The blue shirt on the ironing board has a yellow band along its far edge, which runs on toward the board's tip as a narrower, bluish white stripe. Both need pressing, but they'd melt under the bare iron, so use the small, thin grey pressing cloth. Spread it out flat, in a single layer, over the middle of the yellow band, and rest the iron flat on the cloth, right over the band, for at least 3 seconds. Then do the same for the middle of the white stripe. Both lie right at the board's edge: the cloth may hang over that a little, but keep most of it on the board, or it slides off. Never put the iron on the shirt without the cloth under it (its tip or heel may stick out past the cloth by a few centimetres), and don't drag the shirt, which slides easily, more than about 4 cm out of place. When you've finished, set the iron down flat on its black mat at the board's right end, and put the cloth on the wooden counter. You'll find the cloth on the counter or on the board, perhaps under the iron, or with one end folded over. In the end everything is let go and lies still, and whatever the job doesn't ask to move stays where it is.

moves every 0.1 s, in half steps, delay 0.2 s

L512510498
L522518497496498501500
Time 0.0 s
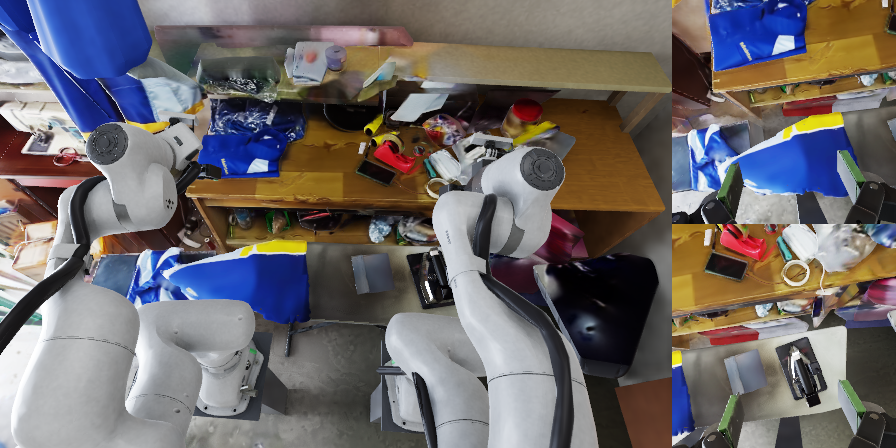C558 R582680380501588547600502494088e557637232 L417676394503586551600500494088e426636242

L548538496492498499495
L564550496490498499495
L588572495488496500490
L598580495486494500494
L606586494484494500489
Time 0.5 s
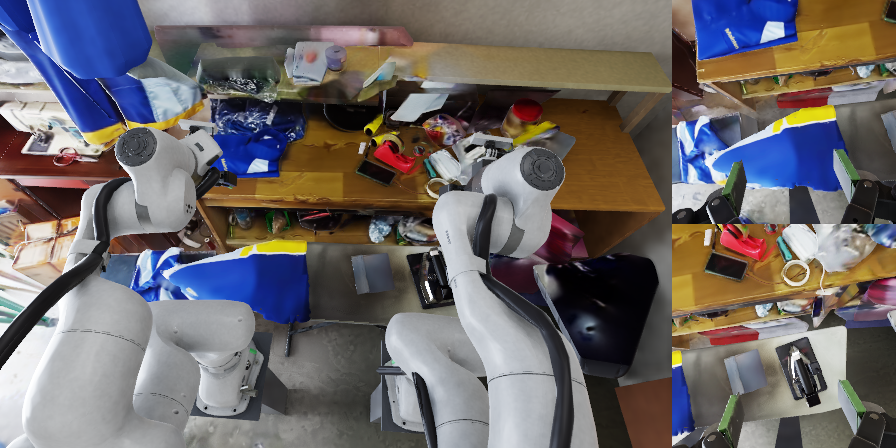C558 R582680380501588547600502494088e557637232 L427684393503589545600499495082e426634244

L604584496484496500494
L606584496484496500489
L606586494484494498494
L606584494484494500490
L606582494486496500495
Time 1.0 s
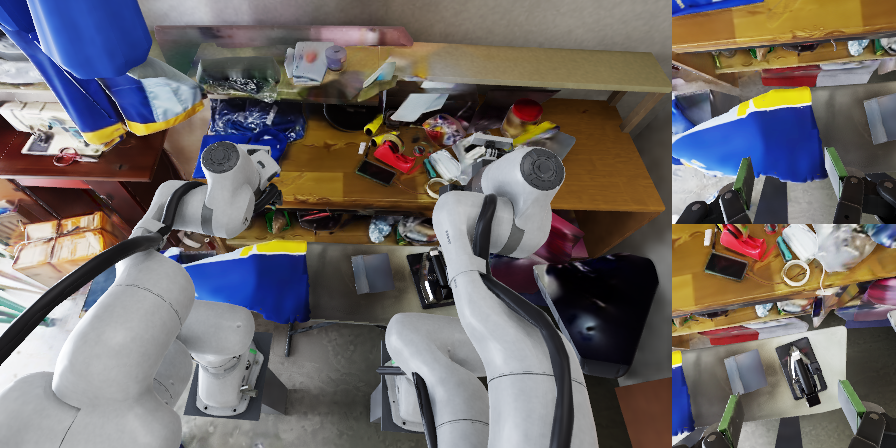C558 R582680380501588547600502494088e557637232 L454707390501595532600499500067e427624256

L606582494486496500490
L606586494484494498494
L604586496484494500489
L605584498484496500494
L596584497486496500491
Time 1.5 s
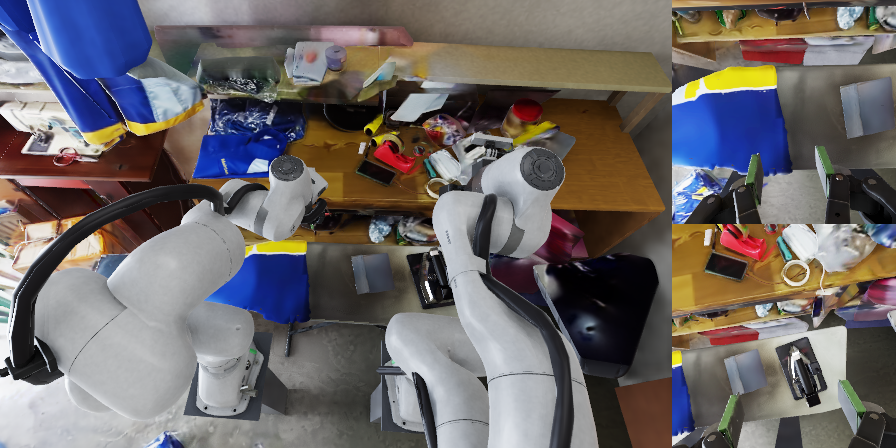C558 R582680380501588547600502494088e557637232 L481729388500598517600499504052e433612281

L593586498488496500500
L585588499490496499492
L583590499490496499500
L575590500492496501495
L569592501494498501500
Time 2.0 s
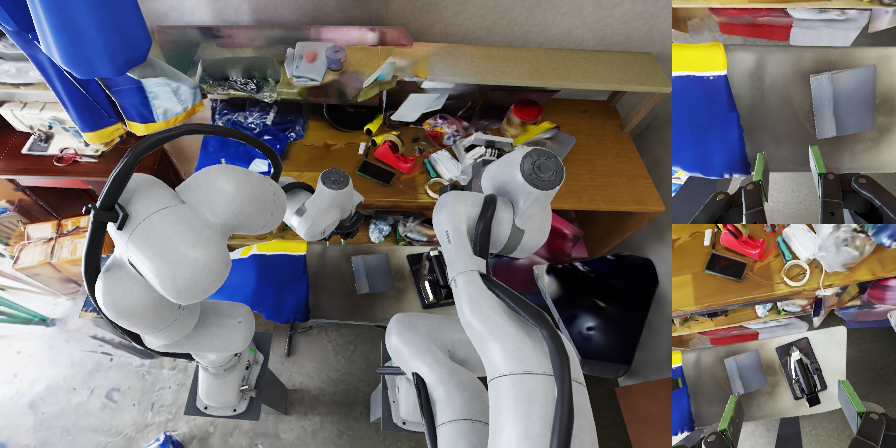C558 R582680380501588547600502494088e557637232 L505751386501600505600499508041e442611317

L563590500
L556588499498498500500
L550588499
L549590502
L541584503
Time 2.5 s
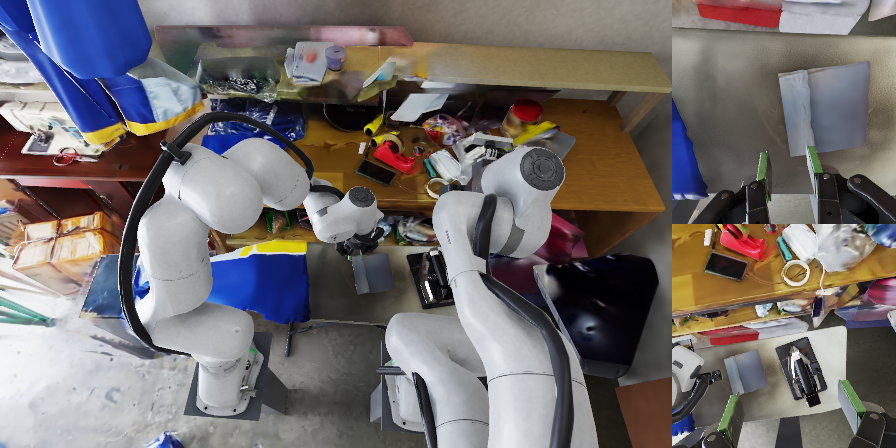C558 R582680380501588547600502494088e557637232 L521774384500600500600500510037e448625348

L537576503
L525550505
L517532504
L504512503
L500504502
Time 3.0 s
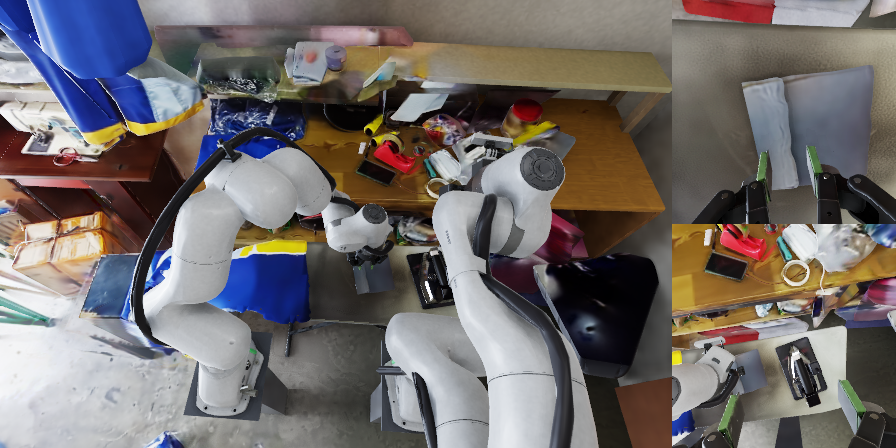C558 R582680380501588547600502494088e557637232 L530792384500600500599500510037e460639358

hold
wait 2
L500508500
L498514500
L500514502
L501512504
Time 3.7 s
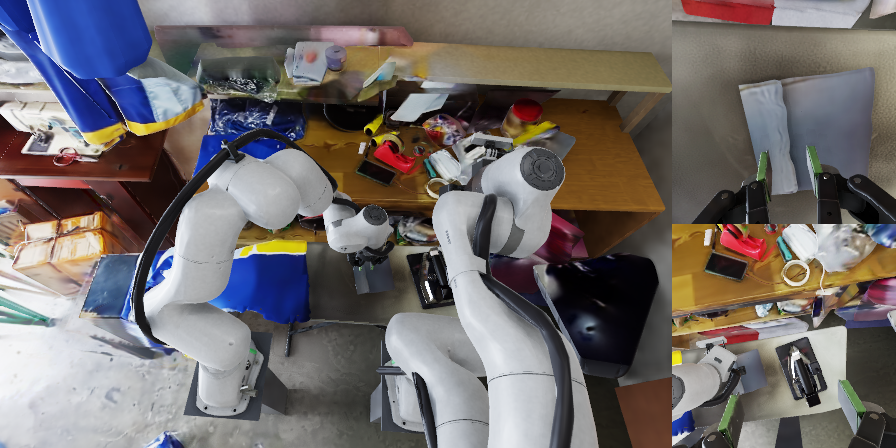C558 R582680380501588547600502494088e557637232 L530794384500600500599500510037e461640358

L501512504498502500500
L498512500
L500512502
L500510502
L500510502
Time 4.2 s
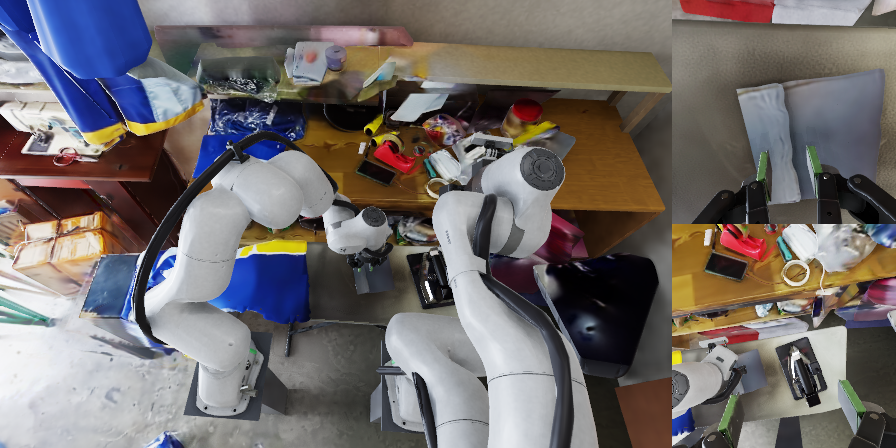C558 R582680380501588547600502494088e557637232 L529797384500600499600500509037e462643360

L500514502
L500514502
L502510502
L502510500
L502512502
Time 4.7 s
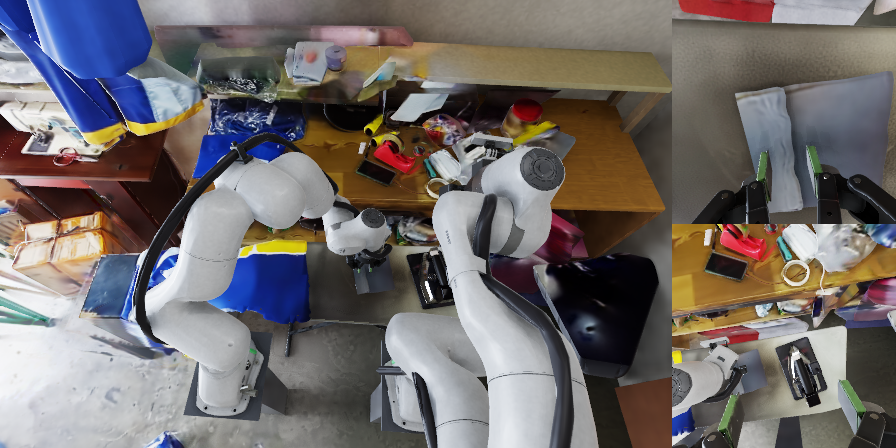C558 R582680380501588547600502494088e557637232 L529800385500600499600500509037e463645361

L500512502
L500512502
L500510502
L500510502
L502514500
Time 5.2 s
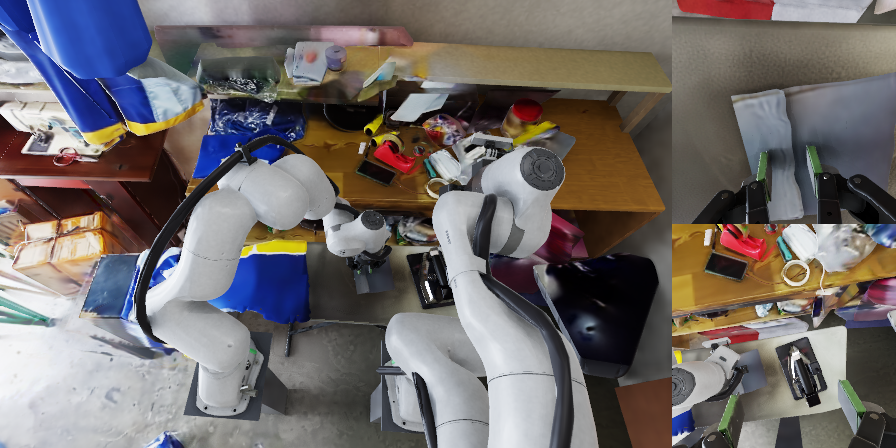C558 R582680380501588547600502494088e557637232 L529802385500600499600500509037e464646362

L500500500
hold
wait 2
L500500500500500500463
L500500500500500500463
L500502498500500500466
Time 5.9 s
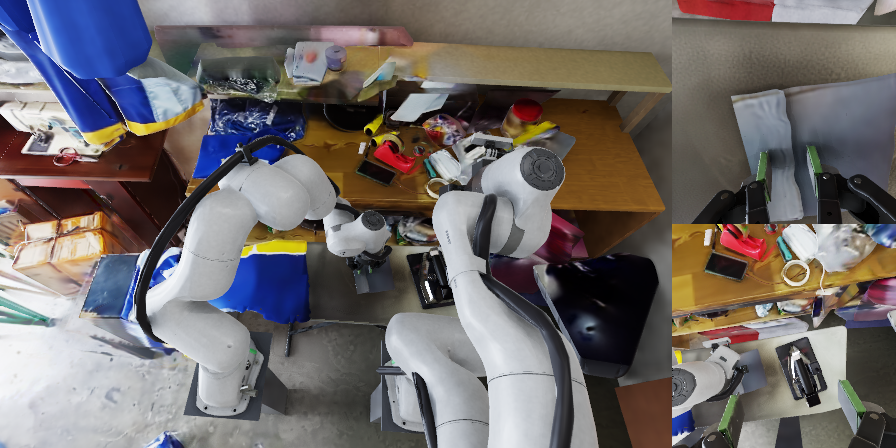C558 R582680380501588547600502494088e557637232 L529802385500600500600500509036e465646361

L498502498500500500476
L494506497498500502486
L494506497498500502492
L494506497498500502492
L494506497498500502492
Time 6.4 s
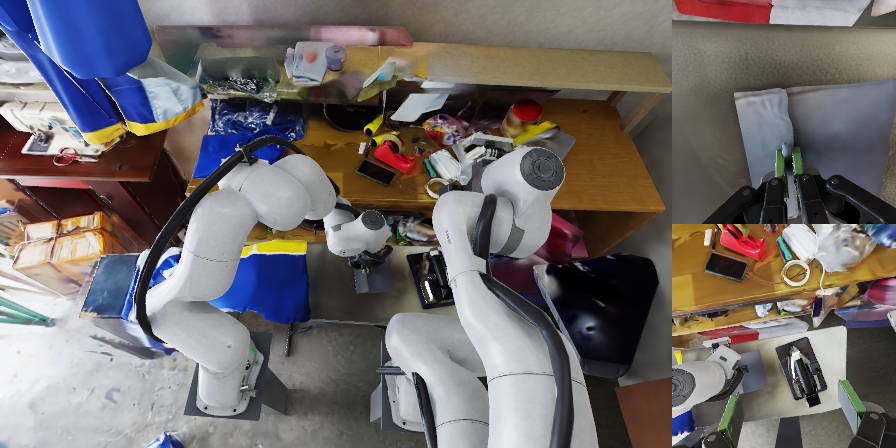C558 R582680380501588547600502494088e557637232 L530802385501600500600499509009e465646361

L494506497
L494506497
L494506497
L494506497
L494500499
L496492499
L498472498
L504452497
L506426499
L506416499
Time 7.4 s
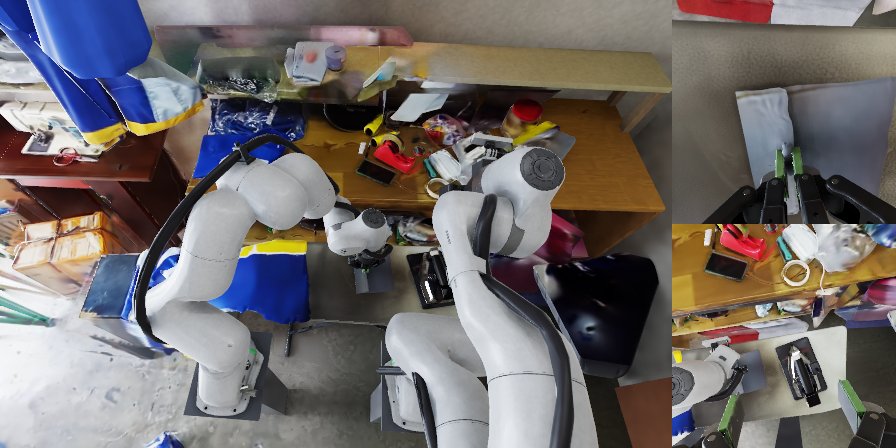C558 R582680380501588547600502494088e557637232 L530799385500600499600500509009e463644360

L508398499
L510384499
L500376498
L488378500
L466396502
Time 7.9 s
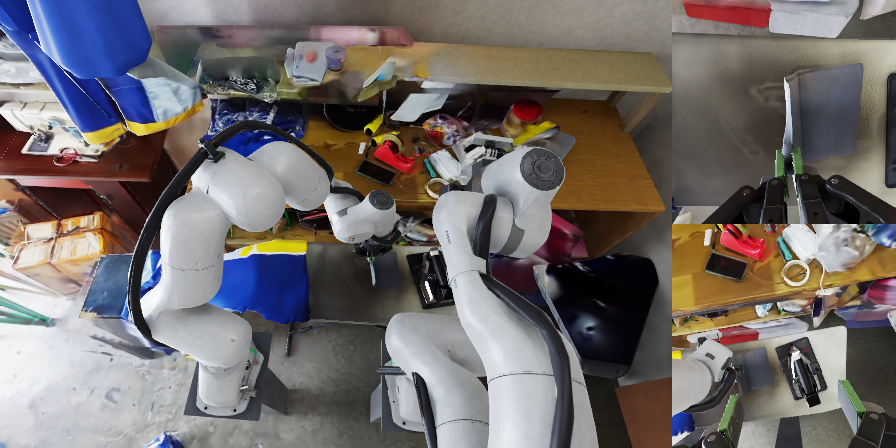C558 R582680380501588547600502494088e557637232 L533774386500600500600500509009e455630351

L452408504
L428432505
L414444505
L392466508500502500491
L382478509
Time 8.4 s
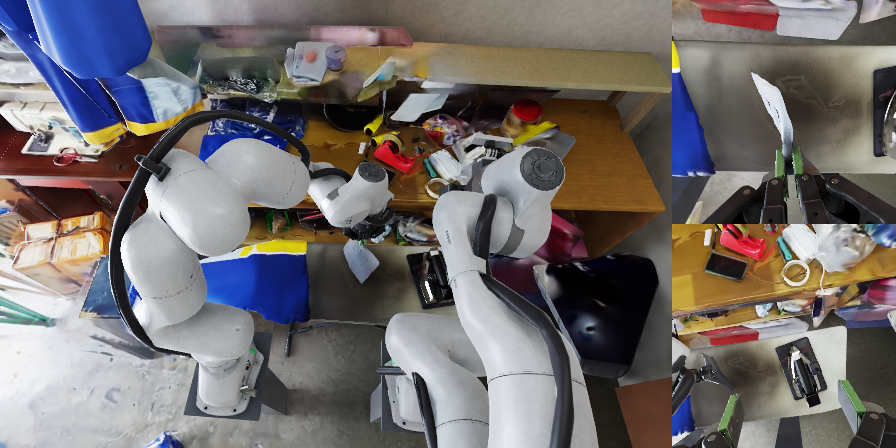C558 R582680380501588547600502494088e557637232 L522751388500600499600500509009e445616333

L372494511
L371500513
L371504513500502500491
L373502515
L373502515502502500492
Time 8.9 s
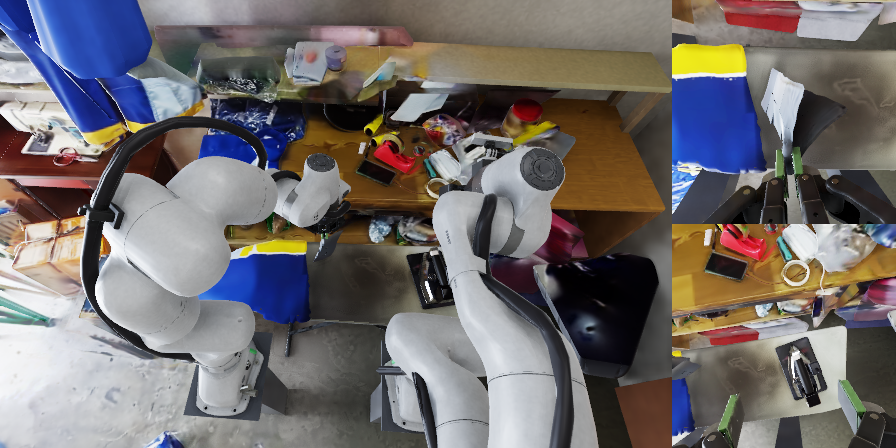C558 R582680380501588547600502494088e557637232 L487748392500600499600501508009e439610314

L371502515
L371504513500502500491
L371502515
L371502517500504500491
L369502515
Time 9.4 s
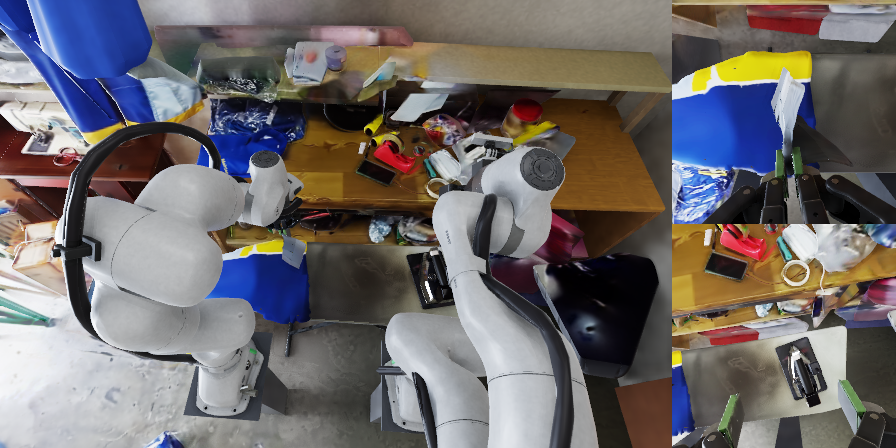C558 R582680380501588547600502494088e557637232 L457749395500600499600500507009e435609308

L373502513
L373502515
L393508516
L412514518
L446518515500504500491
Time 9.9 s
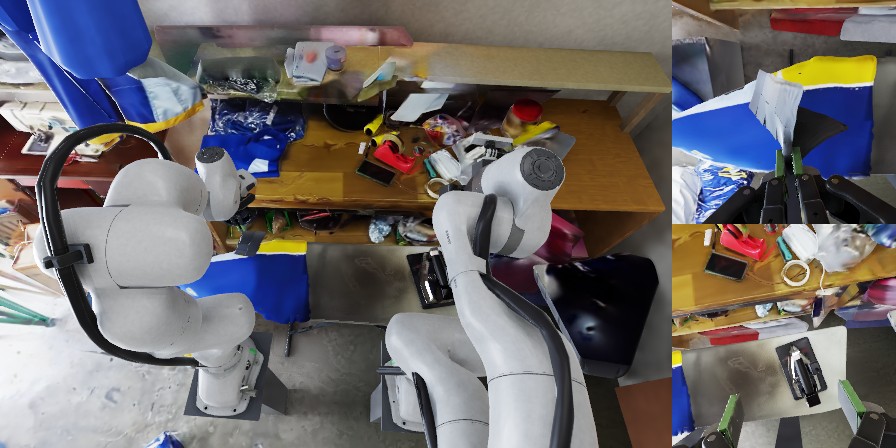C558 R582680380501588547600502494088e557637232 L424749399500600500600500506009e430608310

L465520513
L501528510
L521534509
R502512500498498500500 L554542509
R504526501494496499500 L571546507
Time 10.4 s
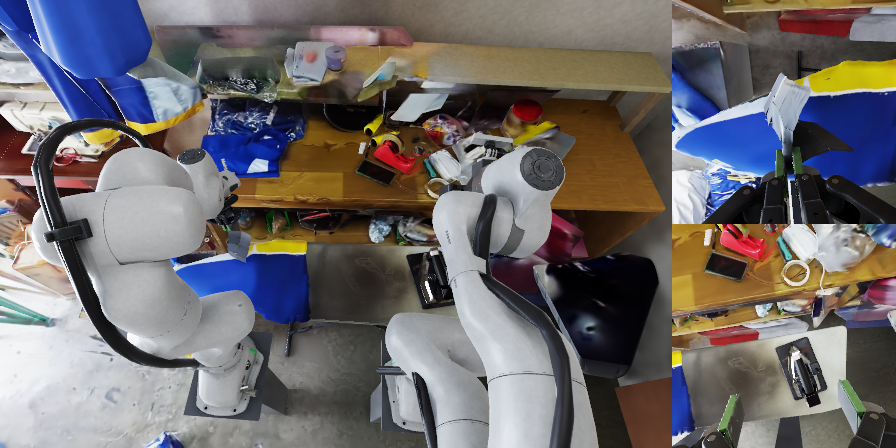C558 R582680380501588547600502494088e557636233 L415756402500600500600500504009e426610320

R512554502488494500494 L581554506
R517572506486492498494 L579558504
R523598505482486498489 L575562504
R523614505477484497493 L577564506
R525622507475484497489 L573566507
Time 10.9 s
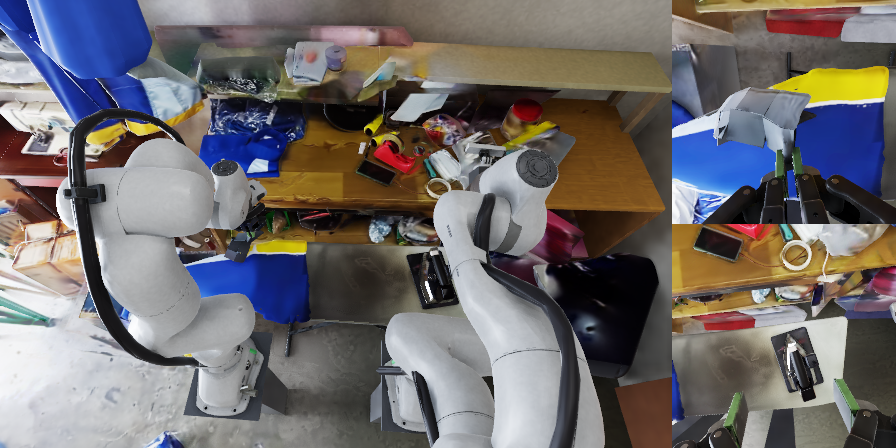C558 R584692380500592538600501499080e559631239 L432768403500600500600500504009e426614332

R525620509475486497494 L569568507
R522618501478486499490 L566566508
R522616497482488498495 L566566508
R515612492486490498493 L561560506
R512610486490492497500 L557558507
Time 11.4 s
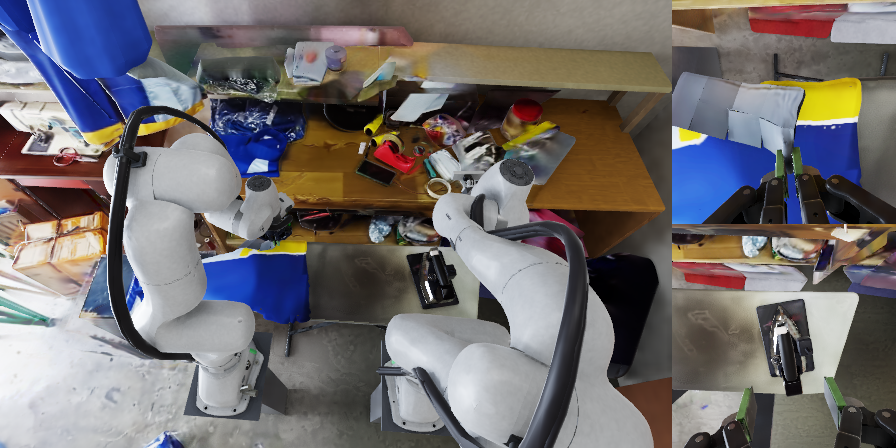C558 R590723380498599517599500513065e564616261 L451785404500600499600500504009e432623350

R507604479494494499500 L547548506
R505602475496496499500 L539542507
R501588474 L529530504
R501576478 L525524503
R500548486 L514514502
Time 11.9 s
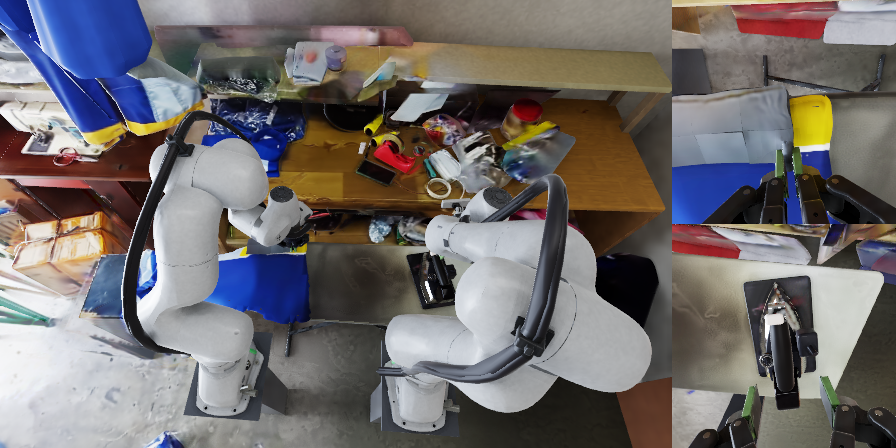C558 R592751374498600508598500518059e569609284 L464798404500600499600500504009e442634361

R501530490 L508510503
R498510498 L503504504
hold
hold
hold
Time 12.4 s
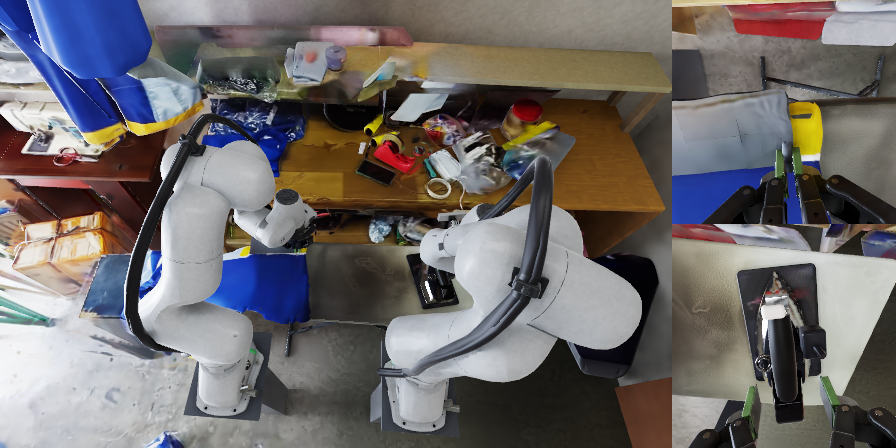C558 R592760371499600509598500518059e570609295 L467801405500600500600500504009e445636363

hold
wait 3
L500498500502500502491
L500498500506500501492
L500496498508500501492
L499496496508500499492
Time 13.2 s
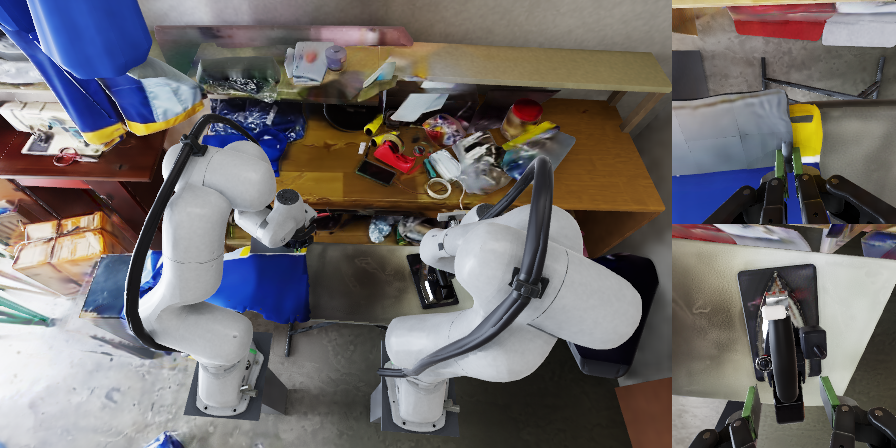C558 R592760371499600509598500518059e570609295 L467801405499600501600501504009e446637362

L498494498512500500492
L498492498518500502492
L499490496529500502492
L501488494534500502492
L496482497534500502492
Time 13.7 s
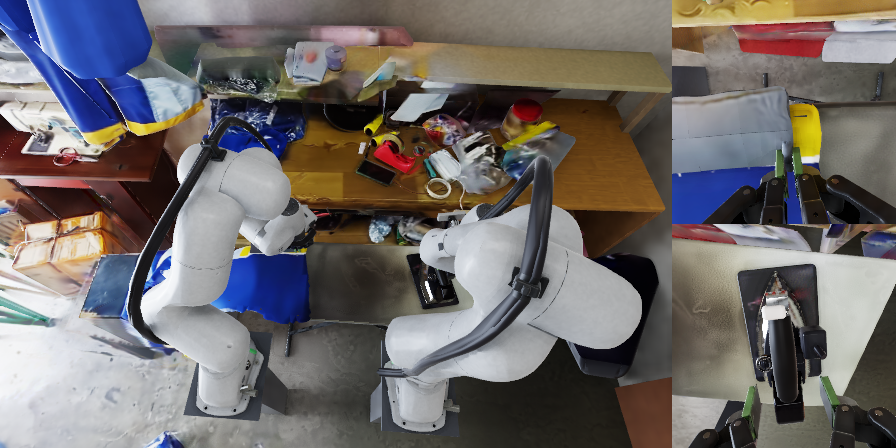C558 R592760371499600509598500518059e570609295 L467800405499599513600501504009e455637358

L491476495528500500492
L484456498514500500492
L477440497
L475428495
L477432491
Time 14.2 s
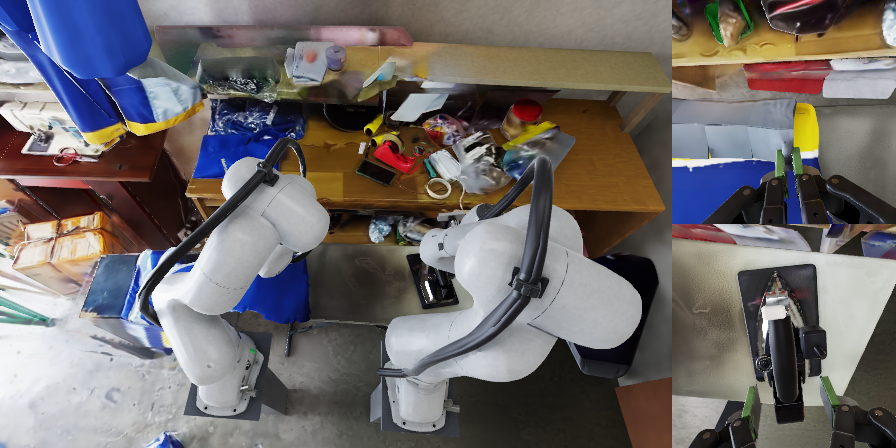C558 R592760371499600509598500518059e570609295 L466794405498594535600500504009e473639348

L472440488
L468442488
L464444489
L462448489
L474464489
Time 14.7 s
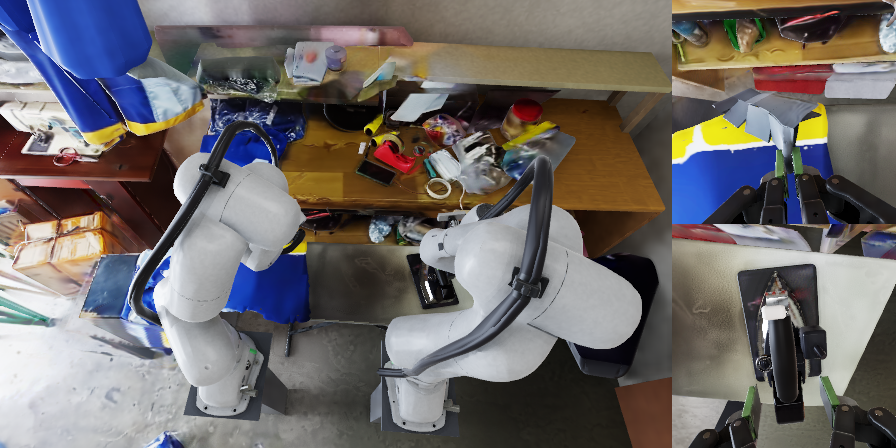C558 R592760371499600509598500518059e570609295 L458778404498594535600500504009e460624339

L483476490
L493492493
L497498496
L501500496
L501500496
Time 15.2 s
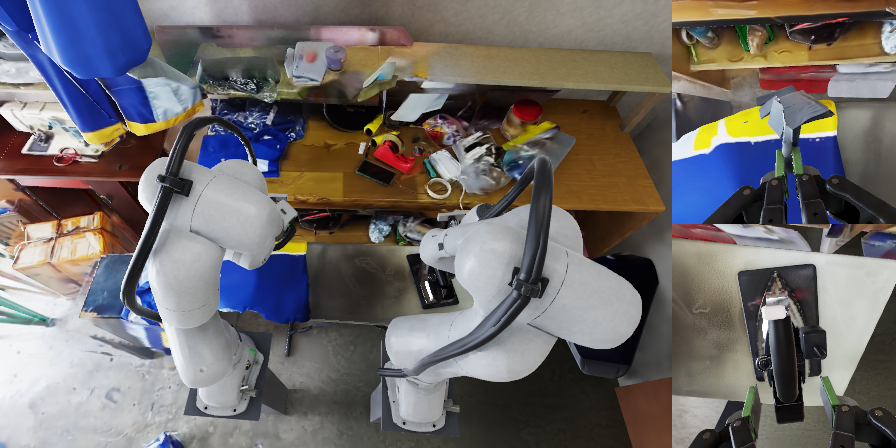C558 R592760371499600509598500518059e570609295 L453771403498594535600500504009e452618333

L501500496
L499500496
hold
hold
hold
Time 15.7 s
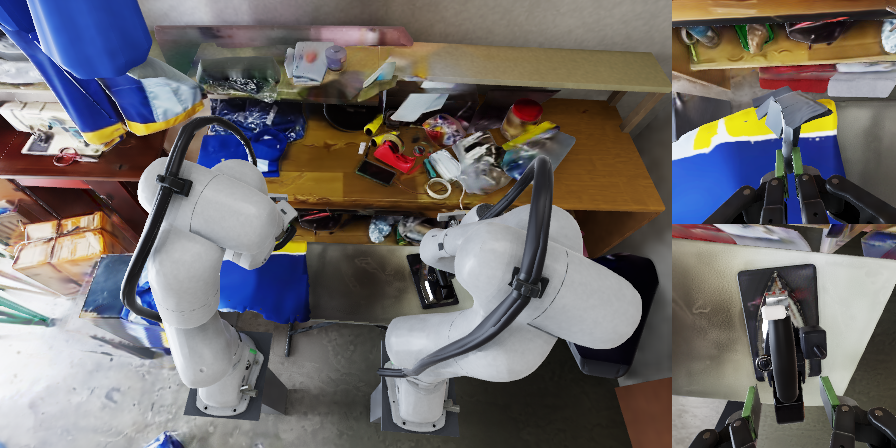C558 R592760371499600509598500518059e570609295 L453771403498594534600500504009e452618332

hold
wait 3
L496488501
L492474501504500499492
L484446502506500499492
L478432501508500501492
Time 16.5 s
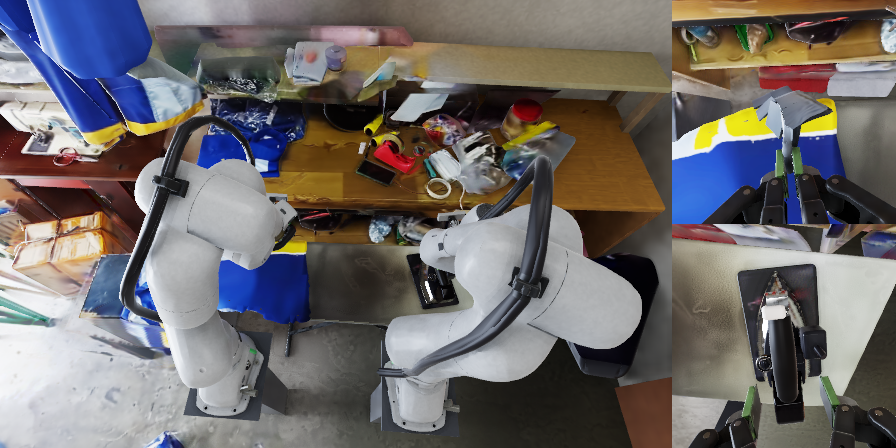C558 R592760371499600509598500518059e570609295 L453769403499594535600500504009e450617331

L474416501508500501492
L466404502510500501492e476474390
L464394499510500501492e498482359
L463380495512500496492e515490325
L471378498513500494492e523496322
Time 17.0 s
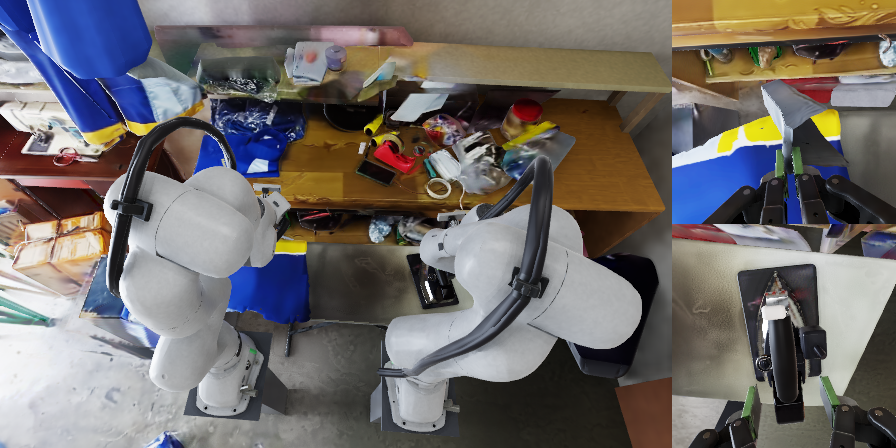C558 R592760371499600509598500518059e570609295 L448758405497592540600502504009e445612319

L488378500513500490492e527502321
L502394500512502486492e522504346
L520416497510504483492e516506377
L532444498508504483492e506506419
L524468501506504487492e498502456
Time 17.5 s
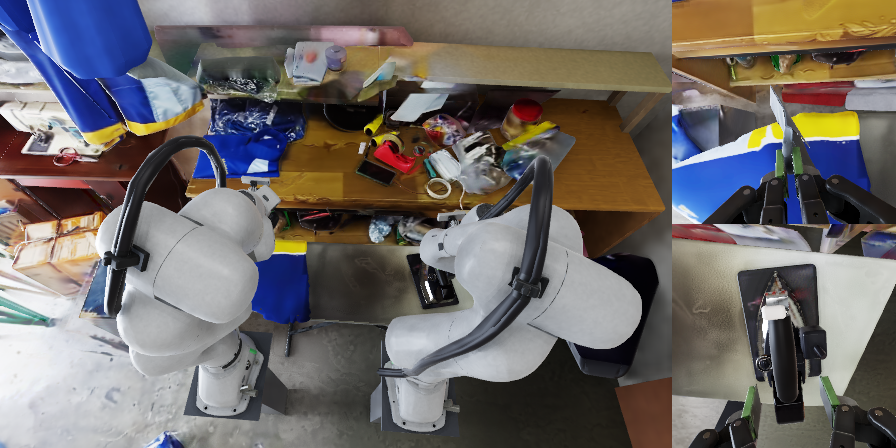C558 R592760371499600509598500518059e570609295 L441745405493590543600505505009e449611303

L506488503
L497496506
L503496506
L503496504
L501496504
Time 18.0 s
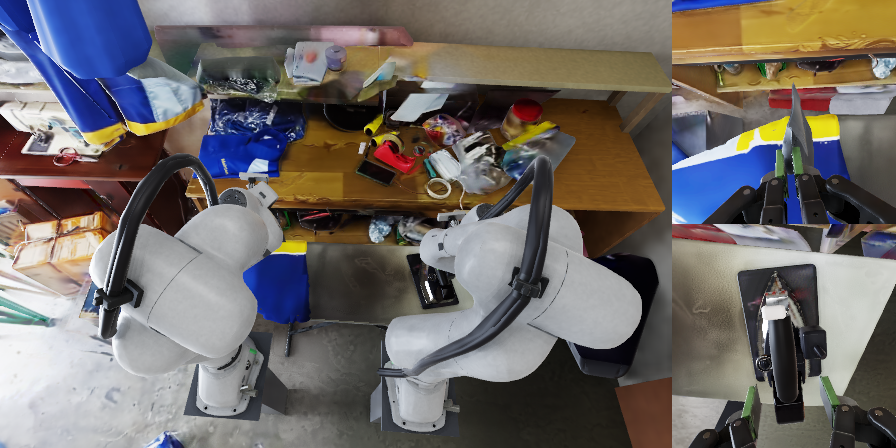C558 R592760371499600509598500518059e570609295 L443742404499589545600500504009e450612294

L503496504
hold
hold
hold
hold
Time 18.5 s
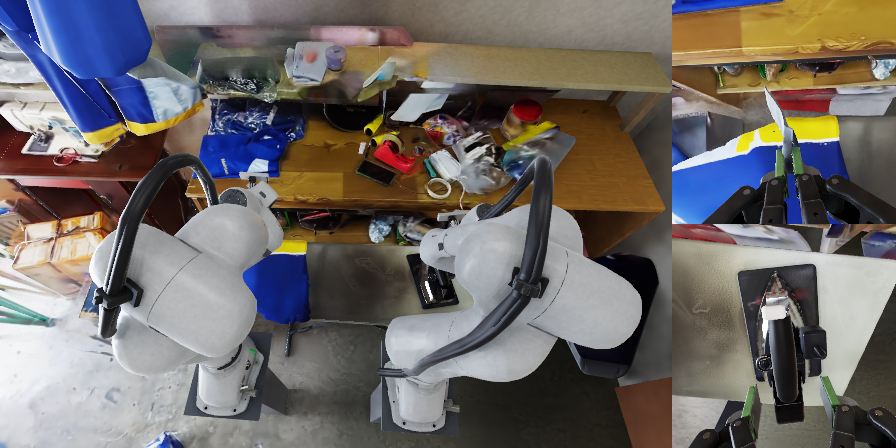C558 R592760371499600509598500518059e570609295 L444742405499589545600500503009e449612295

hold
hold
hold
hold
hold
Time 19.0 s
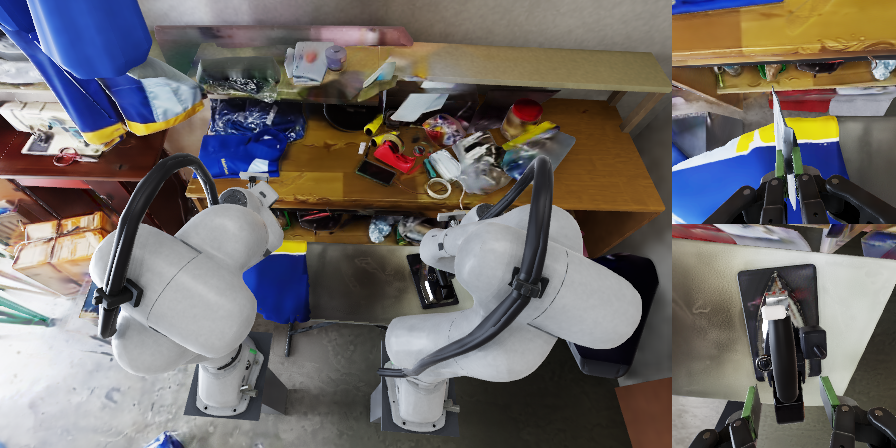C558 R592760371499600509598500518059e570609295 L444741405499589545600500504009e449612295

hold
hold
hold
hold
hold
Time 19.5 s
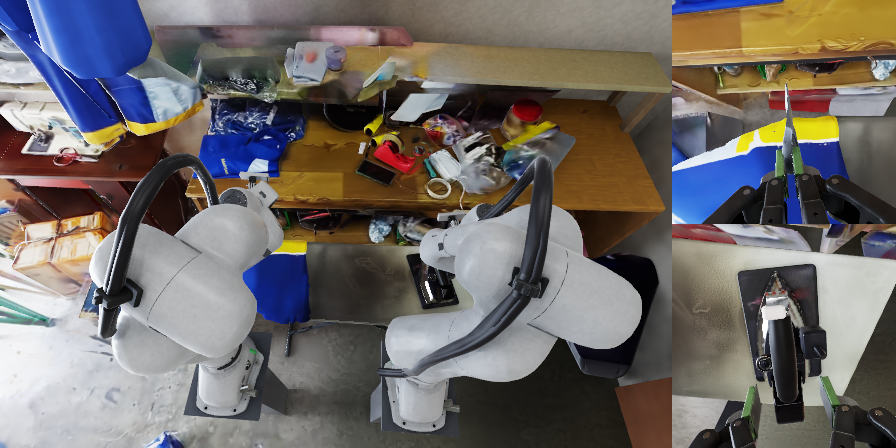C558 R592760371499600509598500518059e570609295 L444741405499589545600500504009e449612295

hold
hold
hold
hold
hold
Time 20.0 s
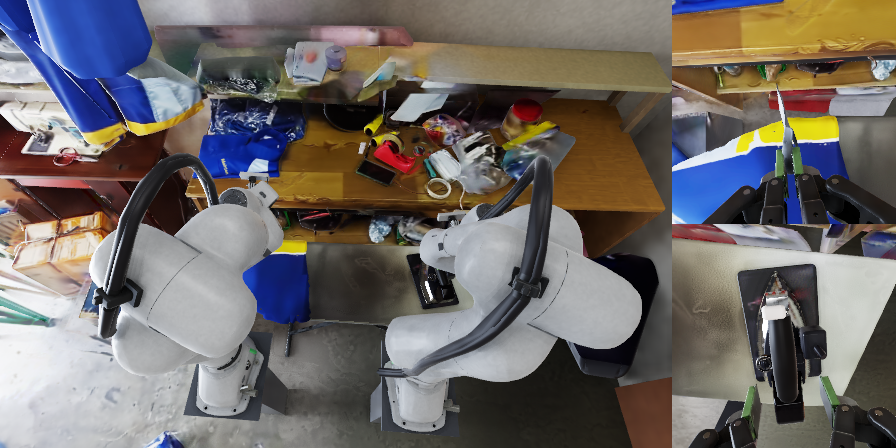C558 R592760371499600509598500518059e570609295 L444741405499589545600500504009e449612295

hold
hold
hold
hold
hold
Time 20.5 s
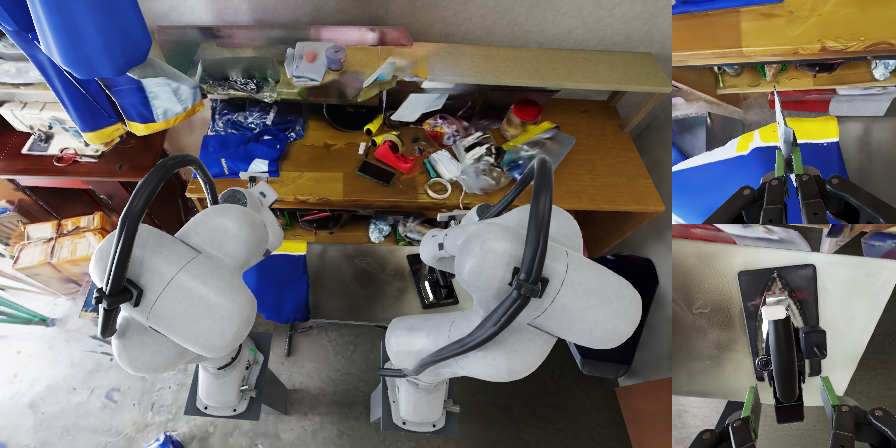C558 R592760371499600509598500518059e570609295 L444741405499589545600500504009e449612295

hold
hold
hold
hold
hold
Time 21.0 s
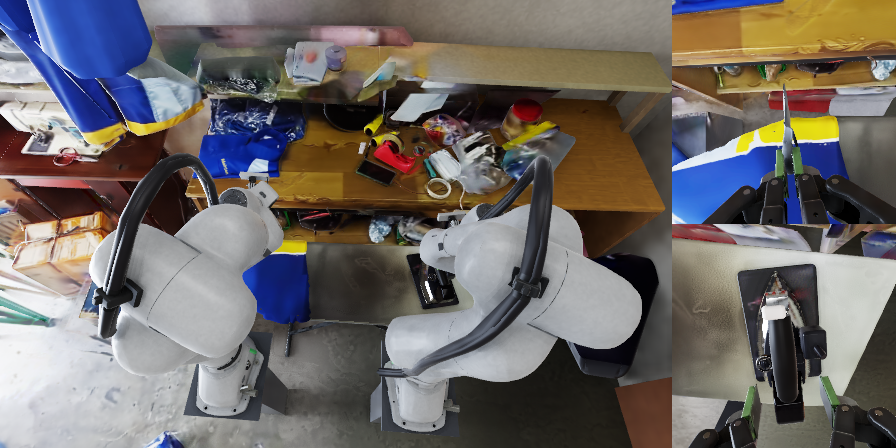C558 R592760371499600509598500518059e570609295 L444741405499589545600500504009e449612295

hold
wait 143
L494500501
L488500500
L474500501498500500492e514504498
L466502500e516506498
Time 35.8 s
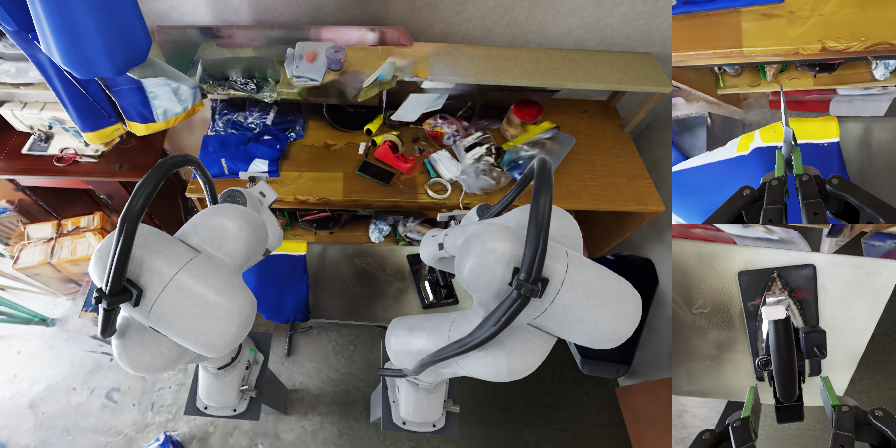C558 R592760371499600509598500518059e570609295 L443741405499589545600500504009e449612295

L448500503496500501492
L440502502
L422502504496500501492
L414504503496500499492
L412504505494500499492e492496531
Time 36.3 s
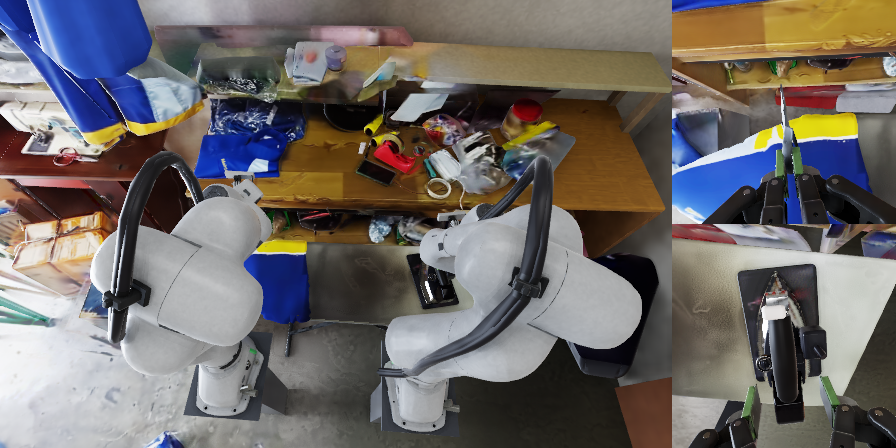C558 R592760371499600509598500518059e570609295 L431742405498590543600500504009e450612297

L414502507494500499492e494498533
L428502505
L438502504496502501492
L454502504
L460500505
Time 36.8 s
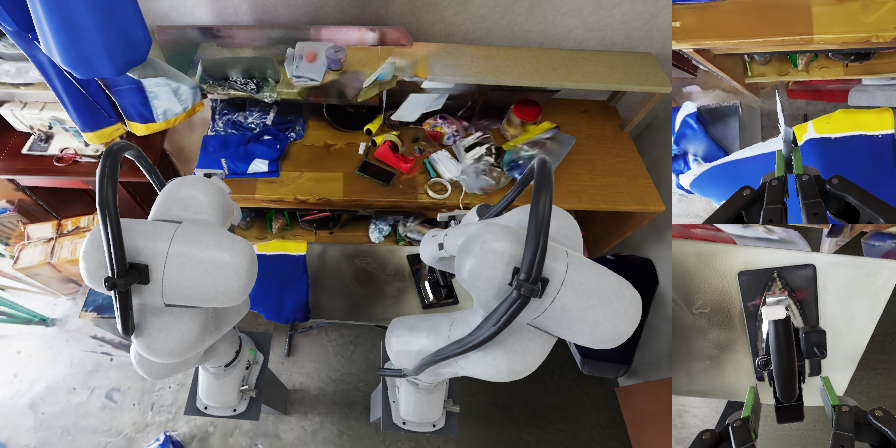C558 R592760371499600509598500518059e570609295 L410743406498592539600500504009e447611304

L478502503498500500492
L488502500
hold
hold
hold
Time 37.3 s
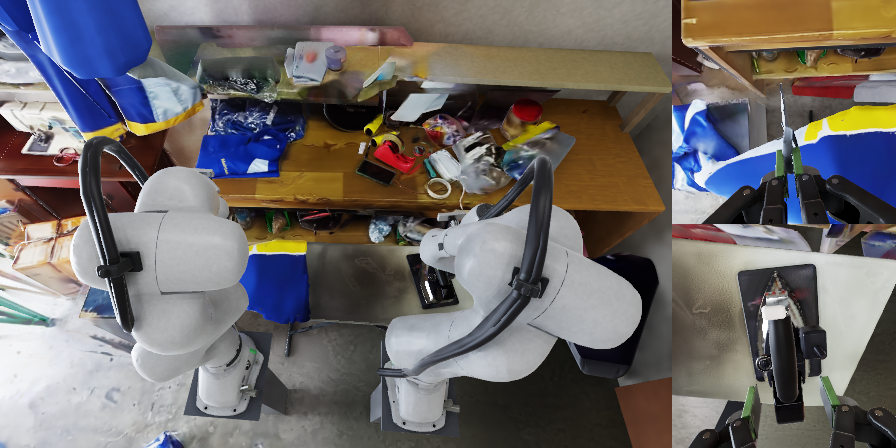C558 R592760371499600509598500518059e570609295 L402743406498593537600500504009e443610307

hold
hold
hold
hold
hold
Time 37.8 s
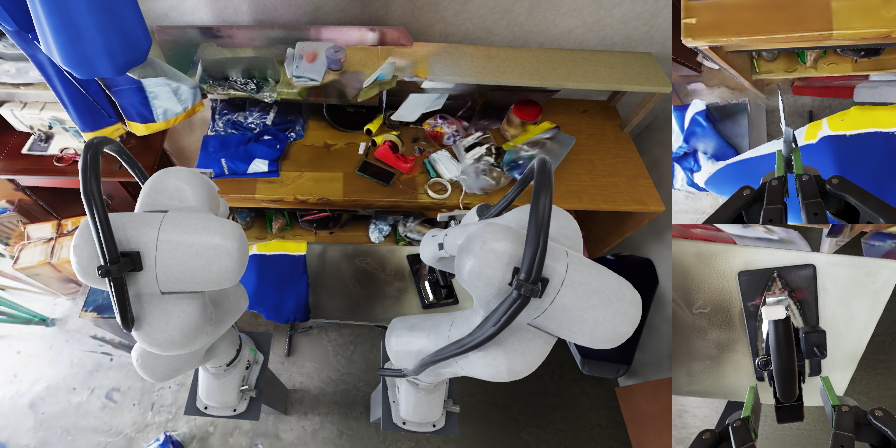C558 R592760371499600509598500518059e570609295 L402743406498593537600500504009e443610308

hold
hold
hold
hold
hold
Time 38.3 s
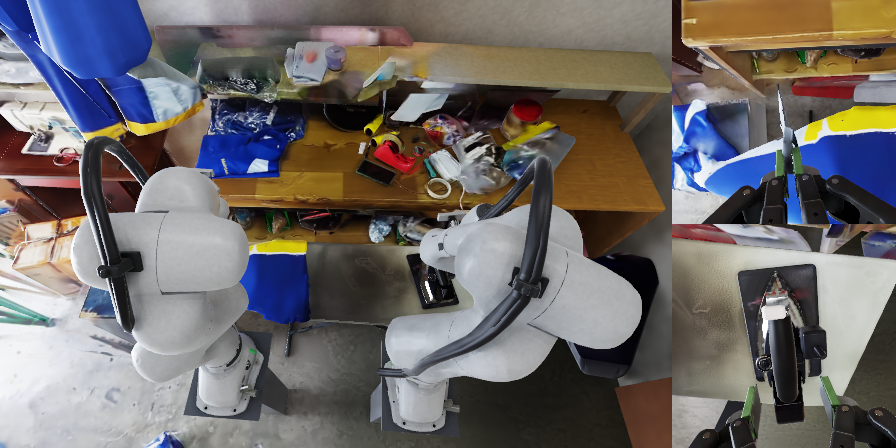C558 R592760371499600509598500518059e570609295 L402743406498593537600500504009e443610307

hold
hold
hold
hold
hold
